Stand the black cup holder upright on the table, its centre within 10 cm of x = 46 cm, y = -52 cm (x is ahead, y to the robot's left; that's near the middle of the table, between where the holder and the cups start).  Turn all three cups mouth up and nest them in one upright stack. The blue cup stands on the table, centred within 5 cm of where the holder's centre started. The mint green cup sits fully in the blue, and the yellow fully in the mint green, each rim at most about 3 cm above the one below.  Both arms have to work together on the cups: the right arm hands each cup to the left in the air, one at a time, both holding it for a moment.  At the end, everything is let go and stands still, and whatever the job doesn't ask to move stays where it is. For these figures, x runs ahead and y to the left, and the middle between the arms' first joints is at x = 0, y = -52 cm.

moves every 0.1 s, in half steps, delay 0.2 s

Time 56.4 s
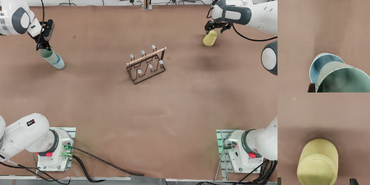C572 R616739426499600498600501507085e624620320 L362722391500599490499490401003e368598292

R498570520 L499562516
R497552521 L497560516
R497536521 L497560516
R495522523 L495560514
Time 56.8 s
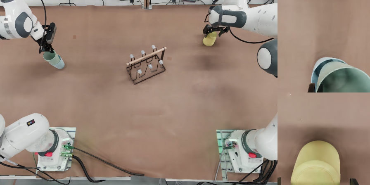C572 R616747426500600498600500507085e624623322 L363729391503599490499490401003e366600295

R495516523 L494560516
R494514522 L492548515
R495514520 L494536513
R495514517501500501460 L495528512
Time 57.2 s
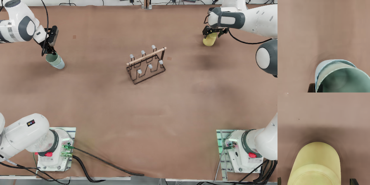C572 R616749426500600499600500507085e624624323 L363735391504599490499490400003e364602298

R496512513500500500460 L496524510
R496508510500500500460 L496524510500498506540
R497502503500500500460 L495524509502498504540
R499474499500500500460 L496492510500500503540
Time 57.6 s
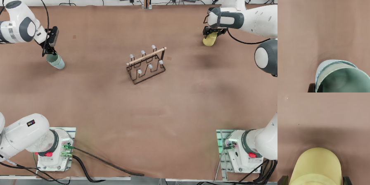C572 R616751428499600500600501507070e624625324 L363736392504599490499490400003e364602299

R500446494500500500460 L498454509500500500528
R482412481499500513460 L527412506501500487516
R466380463497500527490 L558380499500500473500
R455378446496500534490 L584382490500502465500
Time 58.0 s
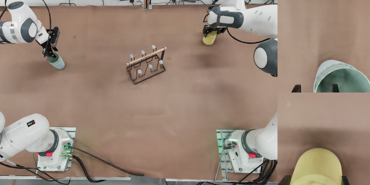C572 R615749430499600501600501507065e624625324 L363737393503600491500491400043e363603299

R453386433497500536490 L591396483501502463500
R454406420496500534490 L591418480501502463500
R465438422495498523490 L570444482501502472500
R462448420495498523490 L571454481500502470500
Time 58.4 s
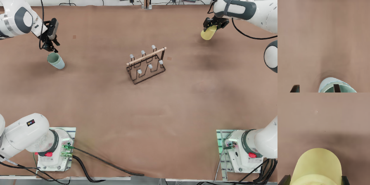C572 R608735430482598502598518507065e628619320 L375723393517598490499490400045e367600295

R455452419494498524490 L578454482501502469500
R448448415496498529490 L591450480500502465500
R464454424497500521490 L571454481501504472500
R464448421497500521490 L573450482501504472500
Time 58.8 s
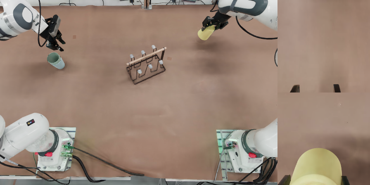C572 R601729424469595501595531507065e630614315 L386719392530595490498490401045e368598293

R459446420497500524490 L578446482503502470500
R451442415496498529490 L590442482504502466500
R465452422497498521490 L571448484504502471500
R464452421497498521490 L573450482504502471500
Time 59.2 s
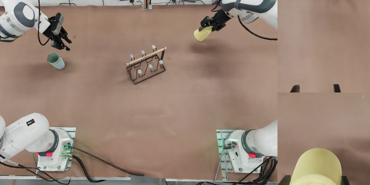C572 R593723419456590501590544507065e632610312 L397715391541590489497490401045e369598292

R459450420497498524490 L577448481503502470500
R451446415497498527490 L588446480504502466500
R465454422497498521490 L571452481504502471500
R465452420497500521490 L573450482504502471500
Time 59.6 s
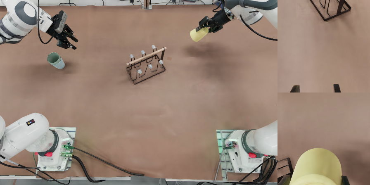C572 R585718414444583501583556507065e634607308 L409711390553584489495490401045e370598291

R461450418497500524490 L578448482504500469500
R455446413497498527490 L590442482504500466500
R468456422497498519490 L571450484506500473500
R466454421497498521490 L574450484506502473500
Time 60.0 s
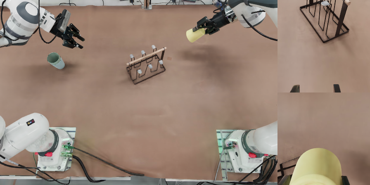C572 R579713409435576501576565507065e634604304 L418707389562578489494490401045e371597291

R462452420497498524490 L580446483506502470500
R453448414497498527490 L593442484507500466500
R468458422498498520490 L574450487507500471500
R466456421498498520490 L577452486507500471500
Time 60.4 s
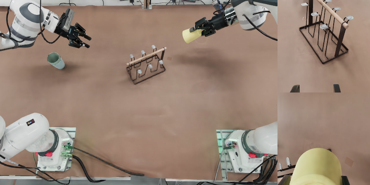C572 R570707403424565501565576507065e635602301 L431703387572568488493491401045e372597291

R462454420498500523490 L582448488506500470500
R456448414497500527490 L593444490507500466500
R468460422497498519490 L576452491507500471500
R469460421495498520490 L579452493506500470500
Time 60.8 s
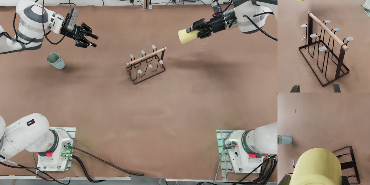C572 R563701398416554501554584508065e635600298 L442698386580559489492492401045e373597291

R464456421498498523490 L583450495505500467500
R456450417497498527490 L593446496505500462500
R468462425498498520490 L578454498505500467500
R465462425498498520490 L579456499505500467500
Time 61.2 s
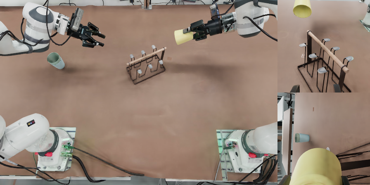C572 R556696392409542501542590508065e635599295 L453694384586549489491493401045e374597291

R461460424498500523490 L585454502505500464500
R452454422497500527490 L595448502507498460500
R465466428497498519490 L580454505504498466500
R463468428497498519490 L582454507504498466500
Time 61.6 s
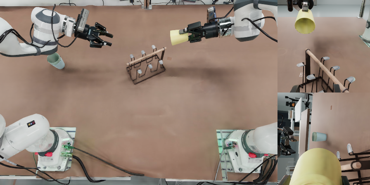C572 R549692388405532501532594508065e634598294 L463691382591540489490494401045e374598293

R456466430497498521490 L586452513505498464500
R444462428497498527490 L598448516507496460500
R456472433498498520490 L582454517507496466500
R450480436498498517490 L584456520507496466500
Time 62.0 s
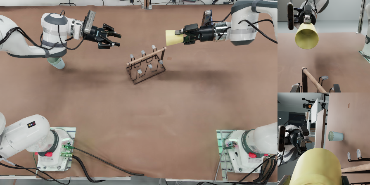C572 R540686383401517501517598508065e633598293 L476687380596526487488495401045e374600298

R443484443498498517490 L585458523505494464500
R439486445497496519490 L588456526505494464500
R441492449497496516490 L580460524505494467500
R448500456496496510490 L571462526504492474500
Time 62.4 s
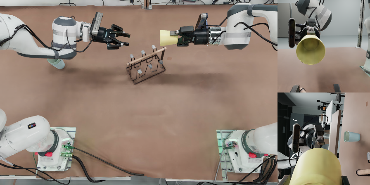C572 R533682379400507502507599508065e632598293 L486685378598515487487496401045e374604303

R456506465496496504490 L559464530505492480500
R463506472496496502490 L550464529506492484500
R468504476 L542464528506492487500
R472506480 L535464527506492487500
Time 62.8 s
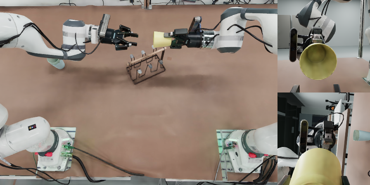C572 R525680375400499502500600508065e630599294 L497684378599506486486497401045e374608310

R472508480 L531464525505492488500
R474510481 L529466524505492488500
R472512483 L529466524505492488500
R474512481 L529466524505492488500
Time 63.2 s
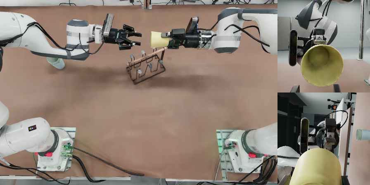C572 R522679375400498501498600508065e629599295 L501684378599505486486497401045e375610312

R478512483 L524466524505492488500
R484512482 L518466525507492490500
R489512482 L513468525507490490500
R492512482 L510468525507490490500
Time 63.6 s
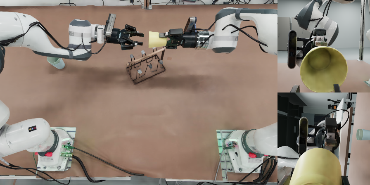C572 R519679375400498501498600508065e629600296 L503684378599504486486497401045e376611313

R492512482 L511468524505492488500
R492510482 L510468522504492490500
R495508485 L508472518504494493500
R501504490 L504480514503496494500
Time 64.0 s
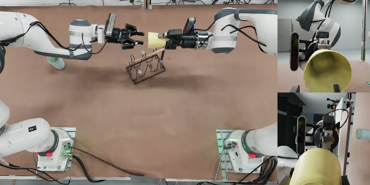C572 R518680374400499501499600507065e628600296 L504683380599503488488498401045e376611313

R505502494 L500490508
R508500497 L497496503
R507500498 L496500502
R507498498
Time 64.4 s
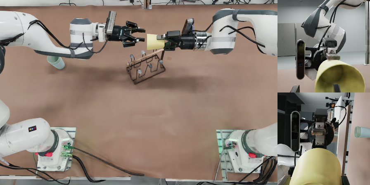C572 R517681373400500500500600507065e628600296 L506680381599501490490500401045e376611313

R506496500
R504494498
R503494497
R503494497
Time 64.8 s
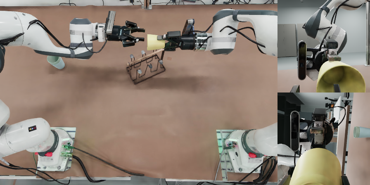C572 R517681373400500500500600507065e628600296 L505680382600500490490500400045e376611314

R503494497
R503494497
R503494497
R503494497
R501494496
R501496496
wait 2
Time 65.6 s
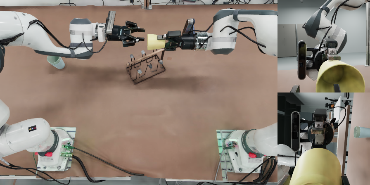C572 R518681373400500500500600507065e628600295 L505680382600500490490500400045e376611314

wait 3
L520504496
L539508495
L555510496
L567510501
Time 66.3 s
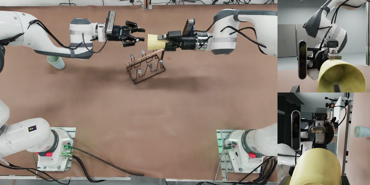C572 R518681372400500500500600506065e628600295 L505680382600500490490500400045e376611314

L554506509
L538502515
L522502520501496499460
L514502521501494499460
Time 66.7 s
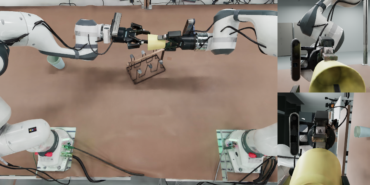C572 R518681372400500500500600506065e628600295 L511681379599501488488500401045e378612315

L512502519500494500460
L513502515500496500472
L512502508500498500488
L509500502
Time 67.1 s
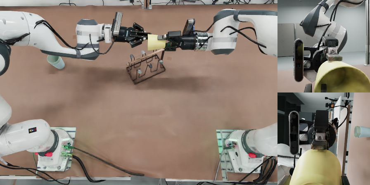C572 R518681372400500500500600506065e628600295 L513681381599501490490500401008e379614316

L506500500
R496500499 L504500498
R494498497 L504500498
R494498497 L503500497
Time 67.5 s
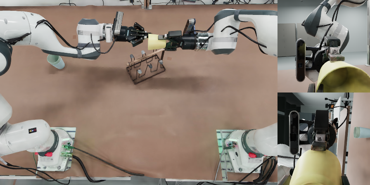C572 R519681373400500501500600506065e628600295 L514681382600500490490500400003e379614317

R494498497 L503500497
R494498497 L503500497
R494498497 L503500497
R494498497 L503500497
R521498498501498501520 L473500497
R549498496501498501520 L443500497
R551498498501498501520 L440500497
R578502498501498499516 L411502497501500511497
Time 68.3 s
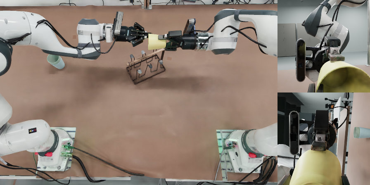C572 R519681373400500501500600506067e629599295 L514681382600500490490500400003e379614316

R598508500 L391500493499502518497
R613508497 L375500486500504527497
R599506495 L388500477499506528497
R600506494 L384504473497506533497
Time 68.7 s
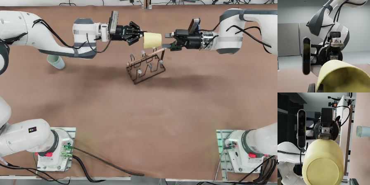C572 R526680373400498499498600507085e630599294 L507682385600502493493501400003e377613315

R600506491 L382510469496506537497
R607506489 L373516471495508541497
R592506491 L388516471495506536497
R596506493 L385516474493506534497
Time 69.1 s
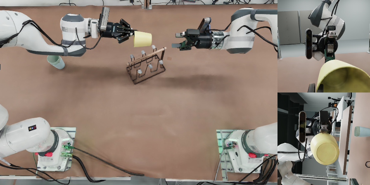C572 R538680373400498499498600508085e634598292 L495681386599513493493501400003e376606307

R599506490 L383520475495504536497
R607506489 L373524476493504540497
R592506491 L388520474493504534497
R587506493 L385520474492504536497
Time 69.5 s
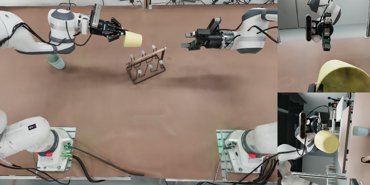C572 R549680373400498499498600508085e637597291 L483682387596526492492501400003e377601299

R582506490 L381522473492504536497
R583506489 L371524475491502540497
R572506489 L385520474490502534497
R555506490 L383520475490500534497
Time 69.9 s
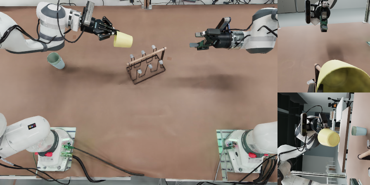C572 R560680374400498499498600508085e639596290 L471683388592538492491500400003e377599294

R536506490 L378522473490500537497
R522506488 L367526474491500540497
R519506488 L384522473490500534497
R519504491 L381520473489500536497
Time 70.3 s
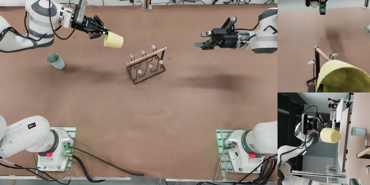C572 R565680374400498499498600508085e641596289 L459685389587549492491499400003e377597290

R515502495 L378522473489500539497
R510500498 L367522477489498542497
L386516477490498534497
L381514479490498534497
